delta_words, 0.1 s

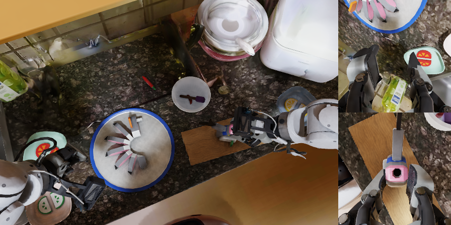R 192 731 198, -67 73 13, 18 -1 98, 32. L -239 644 95, 18 91 37, -54 40 -74, 40. Camera 812, 0 94 33, 100 0 0

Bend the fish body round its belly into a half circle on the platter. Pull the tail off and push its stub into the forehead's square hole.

R down 6 tipaway 0 close 32 L up 1 away 1 tipaway 0 open 1
